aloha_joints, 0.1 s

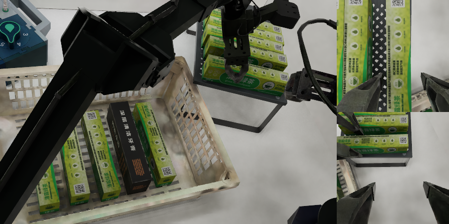R joints 39 -44 53 -35 63 66, 221 -245 267, 59 -16 -79, -27 -96 0, 69. L joints -45 44 -38 -23 74 63, 357 -180 184, -14 -40 -90, -97 25 4, 54. Camera -118 201 713, 54 -31 -78, -18 -95 26
[-0.791, 0.761, -0.664, -0.406, 1.288, 1.098, 0.78, 0.682, -0.773, 0.920, -0.607, 1.107, 1.157, 1.00]

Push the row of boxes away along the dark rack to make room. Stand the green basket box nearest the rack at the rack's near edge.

[-0.761, 0.693, -0.681, -0.409, 1.372, 1.152, 0.80, 0.682, -0.773, 0.920, -0.607, 1.107, 1.157, 1.00]
